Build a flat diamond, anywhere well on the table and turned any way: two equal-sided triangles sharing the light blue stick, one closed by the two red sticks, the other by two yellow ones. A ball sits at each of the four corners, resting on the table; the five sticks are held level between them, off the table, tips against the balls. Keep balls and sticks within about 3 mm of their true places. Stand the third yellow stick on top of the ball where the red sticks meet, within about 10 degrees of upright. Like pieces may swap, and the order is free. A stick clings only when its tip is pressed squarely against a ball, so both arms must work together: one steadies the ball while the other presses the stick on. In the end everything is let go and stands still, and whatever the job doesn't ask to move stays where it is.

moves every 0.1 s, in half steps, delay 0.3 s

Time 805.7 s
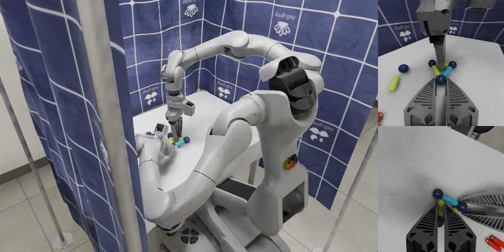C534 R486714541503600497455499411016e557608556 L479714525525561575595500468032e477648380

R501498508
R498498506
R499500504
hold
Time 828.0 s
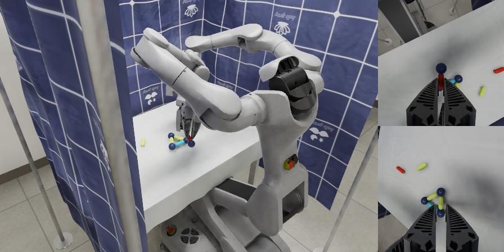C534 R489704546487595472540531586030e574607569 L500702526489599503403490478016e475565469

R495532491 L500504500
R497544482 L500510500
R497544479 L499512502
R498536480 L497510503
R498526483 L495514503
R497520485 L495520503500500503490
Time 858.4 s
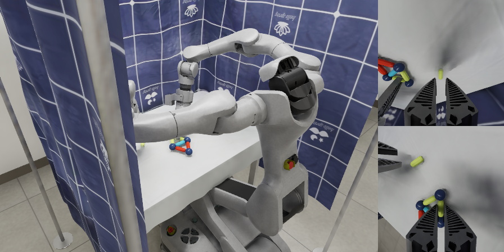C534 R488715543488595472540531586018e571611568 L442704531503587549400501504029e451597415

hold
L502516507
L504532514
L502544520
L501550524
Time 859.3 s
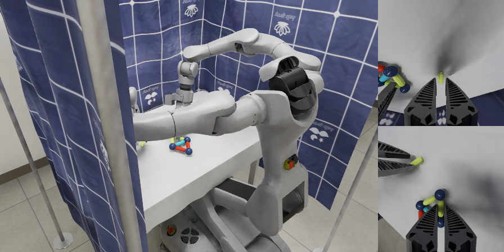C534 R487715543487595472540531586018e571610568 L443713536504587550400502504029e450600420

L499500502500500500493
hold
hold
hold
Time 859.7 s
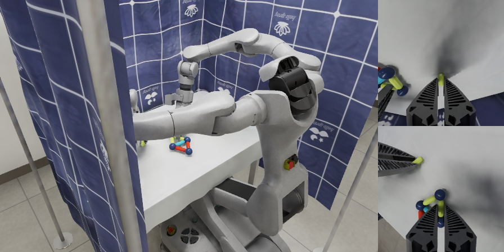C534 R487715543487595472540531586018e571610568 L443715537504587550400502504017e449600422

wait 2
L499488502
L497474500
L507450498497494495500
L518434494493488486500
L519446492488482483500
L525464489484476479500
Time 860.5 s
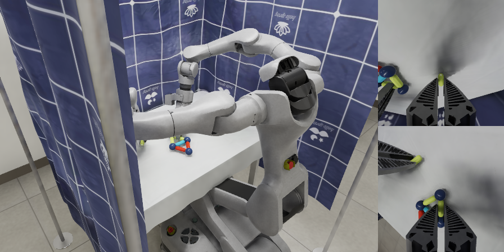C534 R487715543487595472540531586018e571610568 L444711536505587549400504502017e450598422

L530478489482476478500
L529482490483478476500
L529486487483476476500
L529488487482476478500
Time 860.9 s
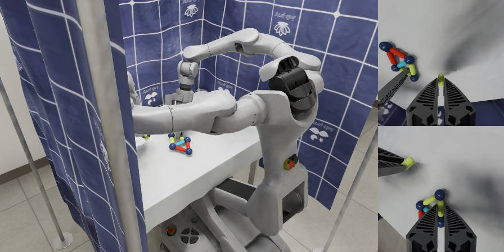C534 R487715543487595472540531586018e571610568 L450703534512591541403519485017e450594426

L530486489483476476500
L530484489483476476500
L527486489483476476500
L529484490483476476500
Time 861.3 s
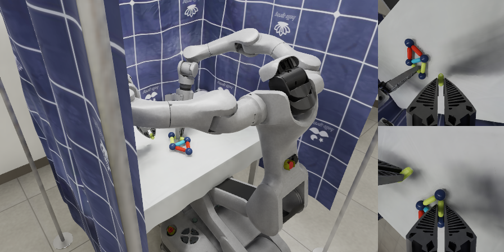C534 R487715543487595472540531586018e571610568 L457701531522592532413534465016e450591433

L529486490483476476500
L529486493485478477500
L528486494485476477500
L526488493482476478500
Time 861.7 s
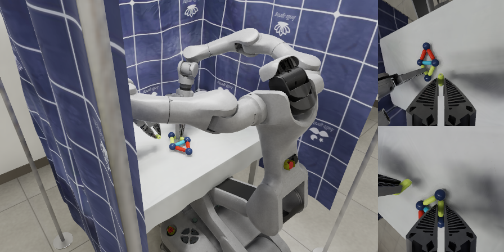C534 R487715543487595472540531586018e571610568 L464699528535590526428543445016e451590438

L526488493482476478500
L529490493485474477500
L529490493485474477500
L530490491483476476500
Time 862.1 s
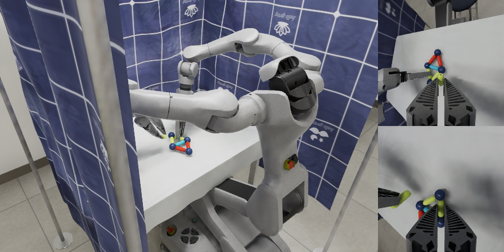C534 R487715543487595472540531586018e571610568 L471698525546586521447546428016e451589442

L530492491483476476500
L529494490483474476500
L532494490483474476500
L532494490483474476500
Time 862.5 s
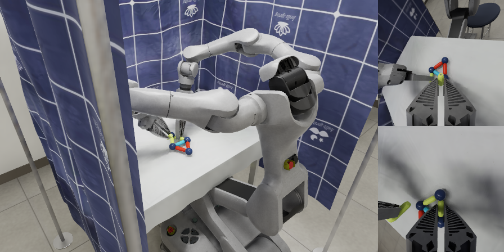C534 R487715543487595472540531586018e571610568 L477697523557580521470544415016e451590443

L532494490483474476500e493516474
L532494490483474476500e493516471
L535498490483474473500
L534498487483474473500
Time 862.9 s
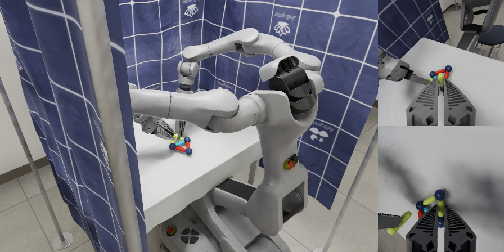C534 R487715543487595472540531586018e571610568 L483696521566572523494536407016e451592440

L534498487482474475500
L533496488483474476500
L532492493485476474500
L528492494486476476500
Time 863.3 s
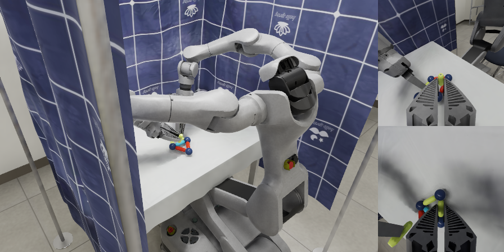C534 R487715543487595472540531586018e571610568 L490697518573562528518522404016e450595435

L521496494490484484500
L515496497493488489500
L516496500493488489500
L516498500495488488500
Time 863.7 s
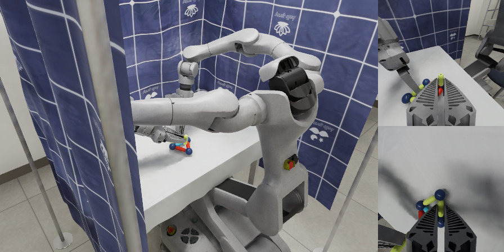C534 R487715543487595472540531586018e571610568 L495697516577555533534508407016e449597430

L513496500496492489500
L508502499497494495500
L506506499
L504506501
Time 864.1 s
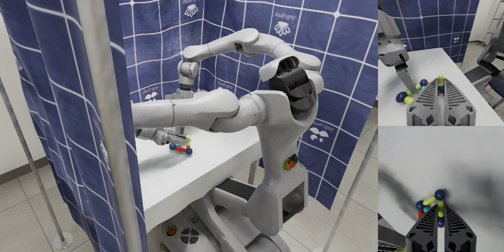C534 R487715543487595472540531586018e571610568 L497697516578551537542502409016e449598427

L503506500500500497500
L503502500
L503496503
L503494503
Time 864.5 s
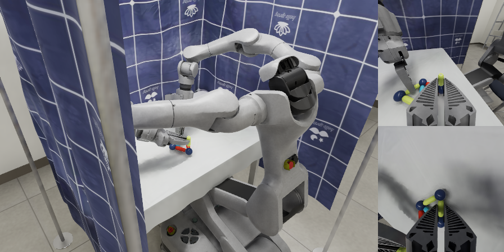C534 R487715543487595472540531586018e571610568 L498699516578551537543500410016e449598427

L502494504
L500494503
hold
hold
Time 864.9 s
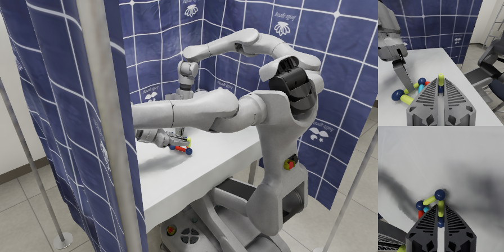C534 R487715543487595472540531586018e571610568 L498699516578550537543500410016e449599428

hold
L502506501
L502510501
L502510501
L500510500
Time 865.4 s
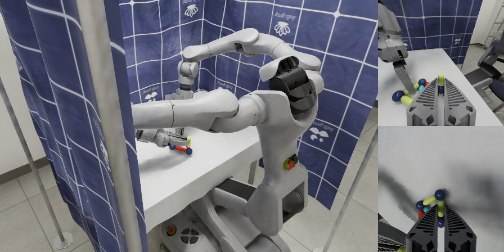C534 R487715543487595472540531586018e571610568 L498699516578550537543500410016e449599428

L500512500
L500512500
L500510500
L500510500
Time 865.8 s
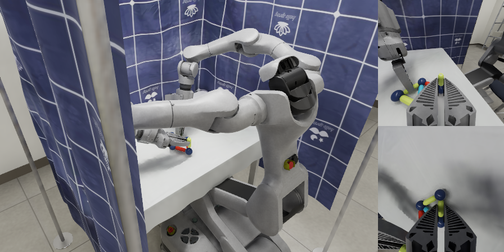C534 R487715543487595472540531586018e571610568 L499701516578549538543500410016e449600429

L501510498
L500508497
L500506497
L498504499
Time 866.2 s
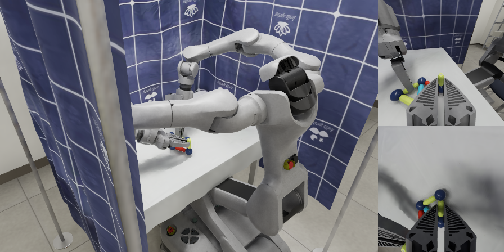C534 R487715543487595472540531586018e571610568 L499702516578549538543500410016e449601430

hold
hold
hold
hold
hold
L500502497
L501502496
L500502497
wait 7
L501502498500500500518
L501502498500500500518
L500498503500500500510
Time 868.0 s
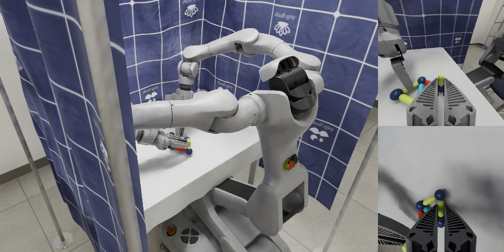C534 R487715543487595472540531586018e571610568 L498702516578549538543500410016e448601430

hold
hold
hold
L488490495
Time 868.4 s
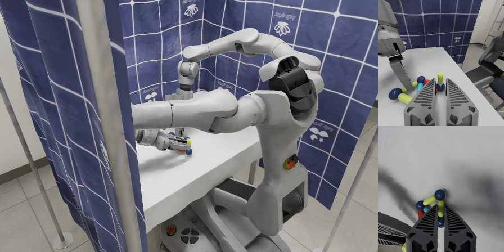C534 R487715543487595472540531586018e571610568 L498703516578550537543500410032e449601429

L476482491
L450476498503498503496
L433476502505500507500
L438478506504500508500
L443488525504500511487
L442494543507502514487
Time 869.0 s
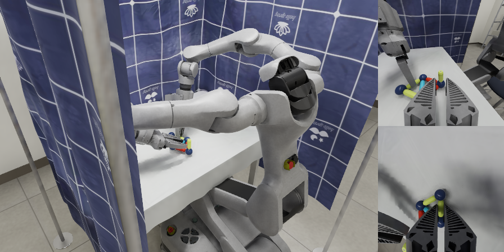C534 R487715543487595472540531586018e571610568 L490699514577551537542502409029e449600429

L442500545509504515500
L464506528502502510500
L484508539502502507494
L490508559504502508494
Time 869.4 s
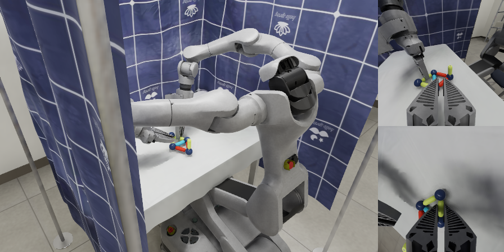C534 R487715543487595472540531586018e571610568 L478698521573557539541510409015e449599434

L493510572505504509500
L496508546502502507500
L507510539502502504500
L508510543
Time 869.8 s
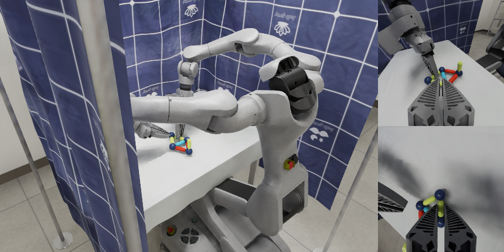C534 R487715543487595472540531586018e571610568 L475699532570560539538514409008e449599442

L511510543500502503500
L509510533
L506506528
L504504524502500501500
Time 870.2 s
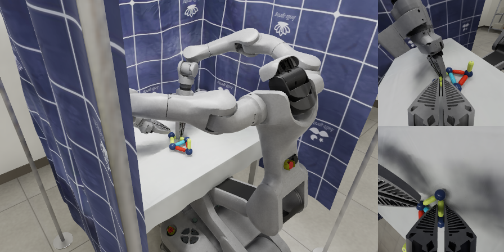C534 R487715543487595472540531586018e571610568 L476700540569562539537516408008e450600450

L505504519502500501492
L503504515500500503492
L503504513
L501502511
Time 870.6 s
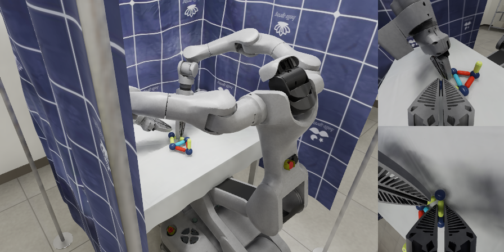C534 R487715543487595472540531586018e571610568 L478701544568562539536517408000e451601454

L501502511
L501504511
L501504508
L501500506
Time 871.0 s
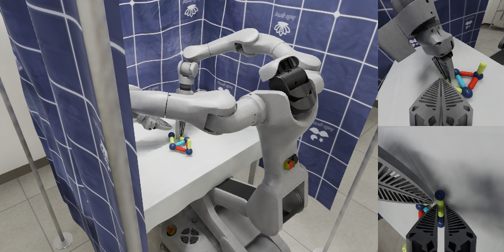C534 R487715543487595472540531586018e571610568 L478701547568563538536518408000e452601456

hold
hold
hold
R500500500500500500490 L502508501
